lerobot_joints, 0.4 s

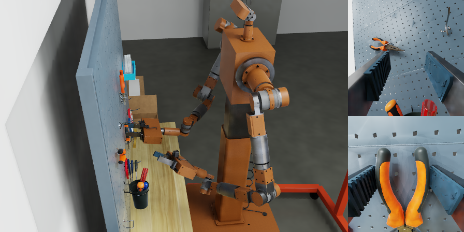R joints 121 -108 -145 -60 -86 52 95, 563 52 350, 98 7 18, 7 -100 0, 59. L joints -83 -67 144 -89 126 84 -109, 429 317 391, 81 11 58, 29 -92 -24, 42. Camera 491 1561 1452, -8 -82 -56, -99 10 0
{"right_j1.pos": 120.6, "right_j2.pos": -107.9, "right_j3.pos": -144.7, "right_j4.pos": -60.1, "right_j5.pos": -86.4, "right_j6.pos": 52.4, "right_j7.pos": 95.3, "right_grip.pos": 67, "left_j1.pos": -82.5, "left_j2.pos": -66.6, "left_j3.pos": 144.4, "left_j4.pos": -88.5, "left_j5.pos": 126.1, "left_j6.pos": 83.8, "left_j7.pos": -109.3, "left_grip.pos": 48}

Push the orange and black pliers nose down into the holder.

{"right_j1.pos": 120.6, "right_j2.pos": -107.6, "right_j3.pos": -144.8, "right_j4.pos": -60.5, "right_j5.pos": -86.3, "right_j6.pos": 52.0, "right_j7.pos": 95.3, "right_grip.pos": 85, "left_j1.pos": -82.5, "left_j2.pos": -66.6, "left_j3.pos": 144.4, "left_j4.pos": -88.5, "left_j5.pos": 126.1, "left_j6.pos": 83.8, "left_j7.pos": -109.3, "left_grip.pos": 48}
